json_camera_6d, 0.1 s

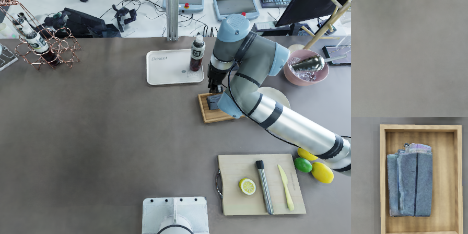R 152 -122 742, 0 36 93, 17 92 -35, 23. L -849 -45 637, -12 37 92, 99 3 11, 88. Camera 810, 0 -36 -93
{"right": {"position": [0.152, -0.122, 0.742], "rotation": [0.986, -0.154, 0.064, 0.167, 0.920, -0.354], "gripper": 0.023}, "left": {"position": [-0.849, -0.045, 0.637], "rotation": [-0.013, -0.928, 0.372, 0.993, 0.032, 0.114], "gripper": 0.088}}

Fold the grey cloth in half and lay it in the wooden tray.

{"right": {"position": [0.150, -0.121, 0.741], "rotation": [0.986, -0.157, 0.065, 0.170, 0.920, -0.353], "gripper": 0.023}, "left": {"position": [-0.849, -0.045, 0.637], "rotation": [-0.013, -0.928, 0.372, 0.993, 0.032, 0.114], "gripper": 0.088}}
